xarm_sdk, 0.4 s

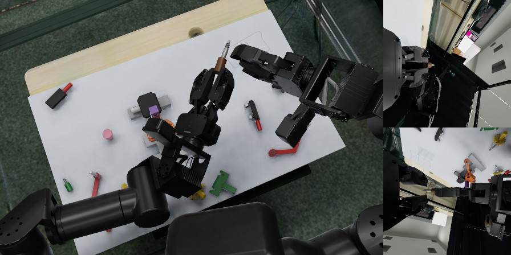R 422 -205 314, 73 44 -53, 33 45 83, 29. L 424 -152 286, 74 -67 2, -53 -57 63, 19. Camera 131 40 1046, 25 -12 -96, -39 -92 1
right.set_servo_cartesian([422.2, -204.5, 314.0, 122.4, 10.2, 127.6])
right.set_gripper_position(296)
left.set_servo_cartesian([423.7, -152.1, 286.0, 88.1, -50.8, 49.6])
left.set_gripper_position(201)

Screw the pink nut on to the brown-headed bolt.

right.set_servo_cartesian([428.0, -179.7, 351.4, 127.5, 11.3, 134.7])
right.set_gripper_position(638)
left.set_servo_cartesian([392.2, -118.7, 263.5, 97.3, -49.1, 38.2])
left.set_gripper_position(0)
